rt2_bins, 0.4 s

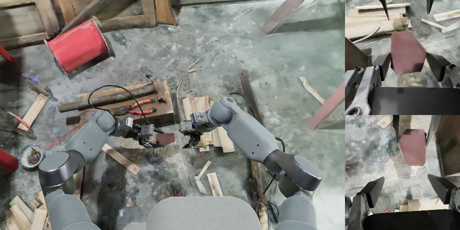R 469 -12 119, -9 50 -86, 99 16 -1, 80. L 475 71 99, -4 -78 -62, -100 4 1, 61. Camera 51 42 1441, 37 -1 -93, -1 -100 1

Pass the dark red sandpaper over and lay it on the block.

0 134 100 176 127 128 128 1 148 206 145 129 127 186 206
